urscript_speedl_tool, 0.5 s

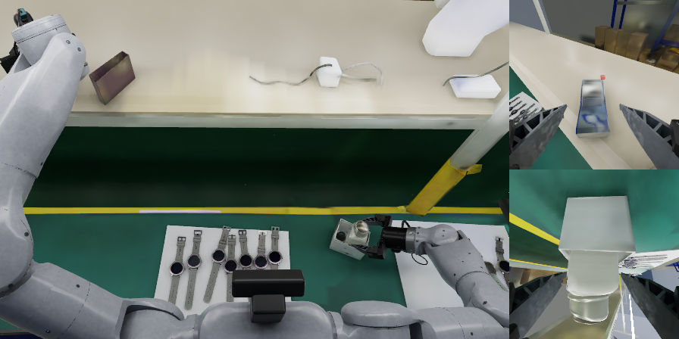R 381 1069 484, -81 50 31, -36 -1 -93, 82. L -428 537 632, -55 56 62, 75 0 66, 82. Camera 1165, 4 83 56, 100 -5 0

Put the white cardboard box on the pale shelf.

speedl(in_tool([0.013, 0.001, 0.009, 0.00, 0.00, 0.00]), a=5) # right
rq_move(1) # right
speedl(in_tool([0.000, 0.000, 0.000, 0.00, 0.00, 0.00]), a=5) # left
rq_move(1) # left
